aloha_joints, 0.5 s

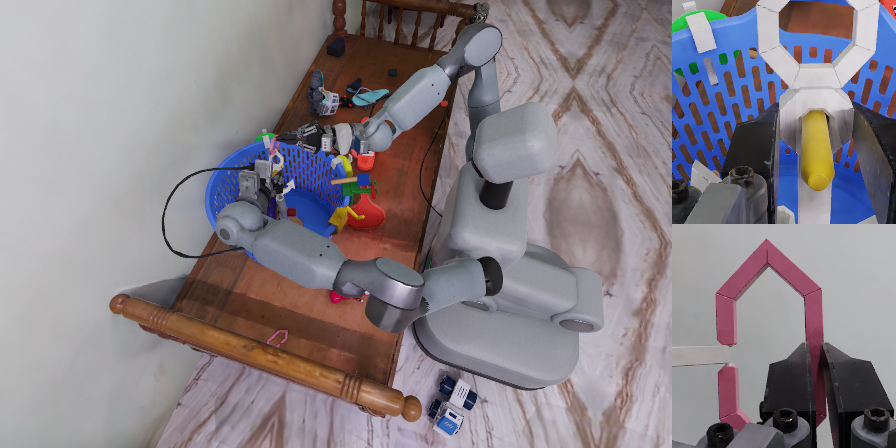R joints -89 -70 61 115 79 8 47, 605 37 491, 84 51 19, 7 -45 89, 6. L joints 106 55 -67 -63 -104 8 71, 603 90 412, 17 -87 -46, -98 -18 -2, 27. Camera 241 638 1180, 16 -49 -86, -95 -31 0
[1.852, 0.960, -1.170, -1.099, -1.821, 0.144, 1.242, 0.27, -1.554, -1.229, 1.066, 2.007, 1.372, 0.135, 0.823, 0.06]

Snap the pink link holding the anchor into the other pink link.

[1.862, 0.949, -1.215, -1.086, -1.802, 0.156, 1.249, 0.00, -1.575, -1.211, 1.084, 2.012, 1.347, 0.115, 0.803, 0.00]
